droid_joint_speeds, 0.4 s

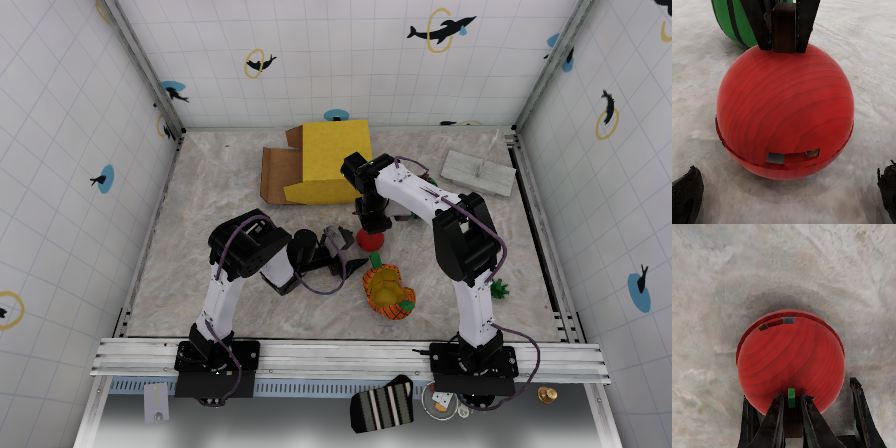R joints 38 119 97 -69 0 109, 318 -72 81, -1 0 -100, -95 -30 1, 10. L joints -41 126 33 73 23 5, 294 -30 20, 41 -86 -31, -89 -44 4, 91. Camera -165 -14 946, 50 4 -87, 2 -100 -3

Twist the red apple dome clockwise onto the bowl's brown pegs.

[0.00, -0.01, 0.07, -0.18, 0.00, -0.03, 1.00, 0.11, -0.26, -0.27, -0.02, 0.06, 0.03, 0.00]
